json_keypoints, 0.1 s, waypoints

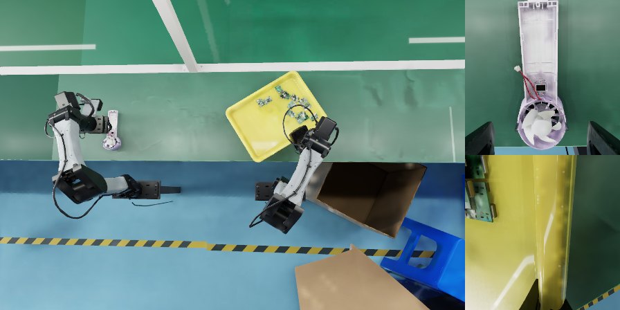R 211 -358 107, 34 24 -91, -78 -47 -41, 6. L 251 419 119, 9 0 -100, -1 -100 0, 67. Camera 4 -188 1258, 12 6 -99, 1 -100 -6
{"right": {"points": [170.9, -387.1, 216.1, 221.3, -352.2, 112.2, 201.0, -364.3, 101.5]}, "left": {"points": [240.1, 419.3, 238.6, 250.8, 375.7, 119.1, 251.6, 462.5, 119.1]}}

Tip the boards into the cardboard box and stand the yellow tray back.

{"right": {"points": [157.7, -445.3, 230.9, 217.2, -422.7, 128.7, 200.4, -428.4, 119.5]}, "left": {"points": [240.5, 418.0, 238.2, 250.3, 374.7, 118.5, 250.8, 461.7, 118.7]}}
